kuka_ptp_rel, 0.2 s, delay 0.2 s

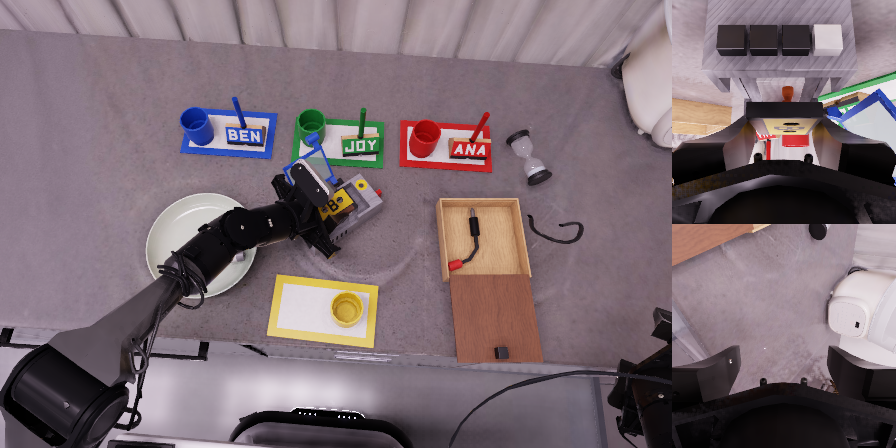R joints -34 48 -45 7 41 70, 225 -427 192, 67 -36 -64, 65 -13 75, 85. L joints -27 115 -80 -55 23 69, 445 -8 69, 49 -60 -63, 78 63 1, 46. Camera 152 -26 762, 35 1 -94, 5 -100 1

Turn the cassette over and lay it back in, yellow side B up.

R: GRIP(85.6)
L: PTP_REL {A1 0.11, A2 0.08, A3 -0.10, A4 -0.26, A5 0.28, A6 0.52}
L: GRIP(0.0)
